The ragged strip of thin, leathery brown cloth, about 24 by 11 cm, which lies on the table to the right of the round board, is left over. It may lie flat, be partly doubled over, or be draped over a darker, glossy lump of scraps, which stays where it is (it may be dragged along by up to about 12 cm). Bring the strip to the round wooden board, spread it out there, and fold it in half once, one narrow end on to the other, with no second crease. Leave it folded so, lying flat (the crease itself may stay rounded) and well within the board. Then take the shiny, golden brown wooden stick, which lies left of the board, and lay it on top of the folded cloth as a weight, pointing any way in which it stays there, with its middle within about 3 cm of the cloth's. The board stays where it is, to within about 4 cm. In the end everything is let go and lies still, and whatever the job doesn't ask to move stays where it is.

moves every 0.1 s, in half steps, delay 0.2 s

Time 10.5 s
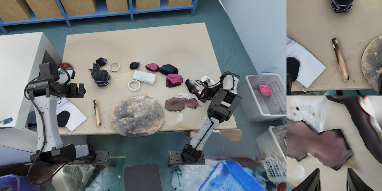C561 R593729367455589503589545506032 L409669348501588547600500498098

R507484483491508470500
R509484485493506481500
R508484491496504485500
R505482493500502488500
R503482494500502490500
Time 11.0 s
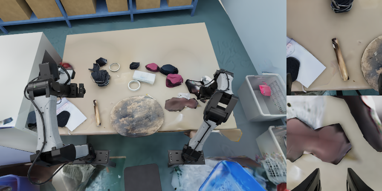C561 R592728366471596499596529503032 L409669348501588547600500498098

R501480494500502490500
R500482498501502492500
R500488498
R501498496
R500502498
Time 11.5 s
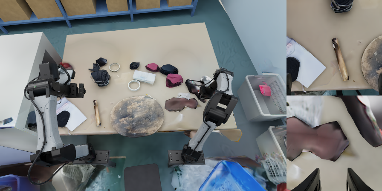C561 R592725365475597500597525503032 L409669348501588547600500498098

hold
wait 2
R478502500500502498500
R455504501499506496500
R415504498498512489500
R393502499498518486500
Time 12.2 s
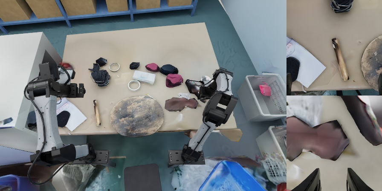C561 R591726365477597499597524502032 L409669348501588547600500498098

R375500494499524484500
R373502493497528483500
R374506491495532481500
R375510494495536479500
R384510493495536479500
